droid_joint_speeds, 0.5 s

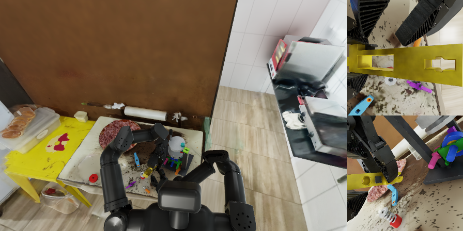R joints -86 -9 113 -130 92 -32 88, 330 145 172, 78 49 -38, -60 46 -65, 53. L joints 65 160 47 -83 -1 -59 -64, 390 167 129, -15 28 -95, 38 90 21, 43. Camera -121 26 1207, 68 1 -73, 4 -100 2

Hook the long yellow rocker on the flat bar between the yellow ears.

[0.11, -0.01, -0.07, 0.02, 0.12, -0.17, -0.03, 0.50, 0.04, -0.03, 0.05, 0.00, 0.00, 0.00, -0.06, 1.00]
